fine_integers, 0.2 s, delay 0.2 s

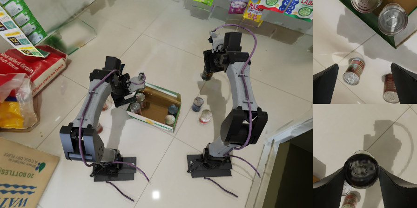R 401 -252 232, 68 14 -72, 21 -98 2, 53. L 297 184 166, 30 -25 -92, -94 -26 -23, 83. Camera -158 19 900, 48 0 -88, -3 -100 -2
40090,-25227,23212,-28365,-3135,-11467,5255,29677,18354,16597,24061,-19015,6205,8301

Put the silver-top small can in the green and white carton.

37786,-19748,23352,-28317,-2789,-11590,3868,30055,20324,15978,24703,-16735,7470,8224
